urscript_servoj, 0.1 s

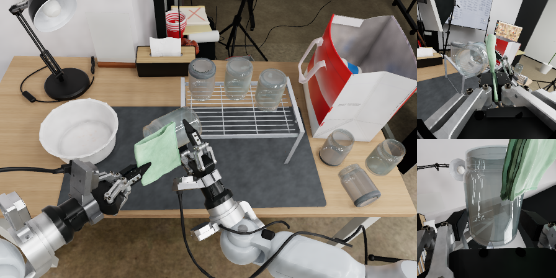R joints -6 54 -55 102 -21 -26 44, 585 35 300, 74 46 49, -35 -36 87, 75. L joints 85 6 -48 -132 -107 1 1, 472 97 327, 69 -71 -16, -65 -70 30, 6. Camera 153 14 857, 58 -6 -81, -5 -100 4
servoj([-0.1102, 0.9410, -0.9539, 1.7798, -0.3617, -0.4514, 0.7601]) # right
rq_move(66) # right
servoj([1.4758, 0.1009, -0.8316, -2.2970, -1.8744, 0.0247, 0.0261]) # left
rq_move(239) # left

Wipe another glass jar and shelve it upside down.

servoj([-0.1687, 0.9990, -0.9459, 1.6291, -0.4545, -0.3655, 0.9264]) # right
rq_move(168) # right
servoj([1.4955, 0.0925, -0.8525, -2.2972, -2.2159, 0.0265, 0.0026]) # left
rq_move(255) # left
